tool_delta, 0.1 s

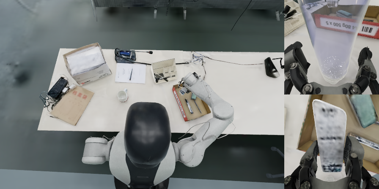R 387 1160 440, 16 98 14, 67 0 -75, 52. L 150 1187 255, 80 5 60, 60 0 -80, 104. Camera 1277, 0 95 31, 100 0 0

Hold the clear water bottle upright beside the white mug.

R507505504498499504460 L500500500500500500501
